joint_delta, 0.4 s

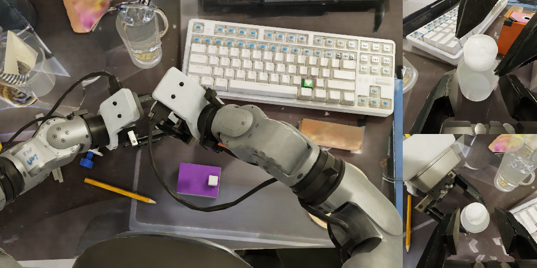R joints -53 -22 47 -6 44 52 6, 287 81 84, 30 71 -64, 92 -40 0, 45. L joints -36 64 -70 12 -53 -22 -20, 285 87 39, 47 -80 -39, -86 -50 0, 49. Camera 100 0 729, 23 3 -97, 14 -99 0

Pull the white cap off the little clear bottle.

R500500500500499500501455 L500500500500500500500459
